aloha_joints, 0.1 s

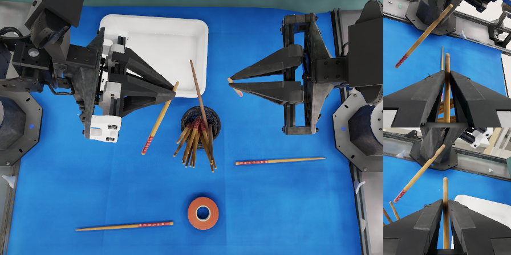R joints -1 -29 41 0 3 -13, 7 -67 330, 2 96 -27, 97 4 24, 3. L joints -2 -22 34 -5 6 -14, -10 32 329, -3 -94 -33, -95 -8 30, 3. Camera -133 2 665, 21 -1 -98, 2 -100 2
[-0.028, -0.379, 0.588, -0.079, 0.110, -0.243, 0.05, -0.022, -0.498, 0.722, -0.007, 0.048, -0.229, 0.05]

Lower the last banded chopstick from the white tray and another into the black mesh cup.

[-0.046, -0.330, 0.615, 0.024, -0.079, -0.193, 0.00, 0.019, -0.481, 0.771, 0.016, -0.101, -0.226, 0.00]
